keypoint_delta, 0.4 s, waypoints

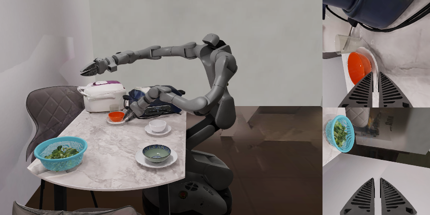R -474 401 1710, -62 12 -77, 6 -98 -20, 15. L -248 772 1869, -64 71 29, 64 71 -29, 15. Camera 810, 0 34 94, 100 0 0

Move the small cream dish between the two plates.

R500500500500504501500496499 L491510506492490505511511497
